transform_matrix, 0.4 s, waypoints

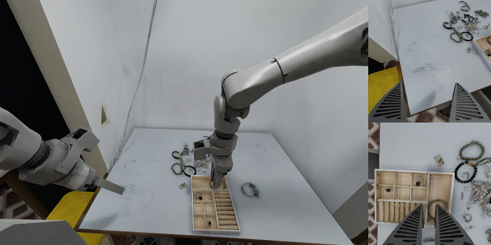R 137 -103 60, 0 0 -100, 100 6 0, 29. L 62 274 145, 38 -14 -91, -35 -94 0, 119. Base. Camera -236 23 577, 85 0 -53, 1 -100 2
right matrix: -0.065 0.998 -0.002 0.137 0.998 0.065 -0.003 -0.103 -0.002 -0.002 -1.000 0.060; gripper: 0.029
left matrix: 0.853 -0.354 0.383 0.062 -0.324 -0.935 -0.143 0.274 0.409 -0.002 -0.912 0.145; gripper: 0.119
base: 0.000 0.000 0.000

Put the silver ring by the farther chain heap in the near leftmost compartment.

right matrix: -0.264 0.964 0.006 0.292 0.964 0.264 -0.003 -0.136 -0.005 0.005 -1.000 0.065; gripper: 0.031
left matrix: 0.854 -0.354 0.382 0.062 -0.324 -0.935 -0.143 0.274 0.408 -0.001 -0.913 0.145
base: 0.000 0.000 0.001
